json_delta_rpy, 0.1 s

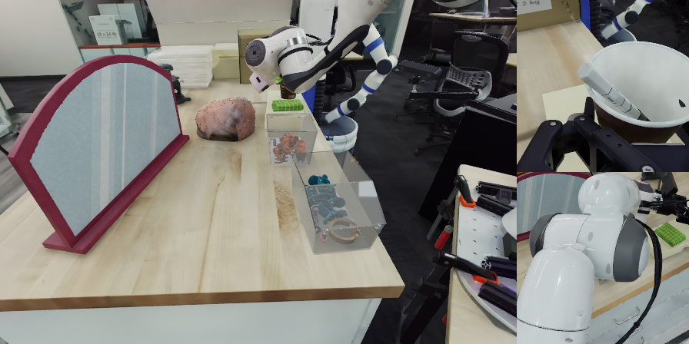R 772 -297 116, 16 -88 -44, -98 -18 1, 78. Camera 271 629 393, 48 -67 -56, -82 -57 -1

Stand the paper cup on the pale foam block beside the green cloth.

{"arm": {"position": {"x": -0.4, "y": 0.3, "z": -1.0}}}
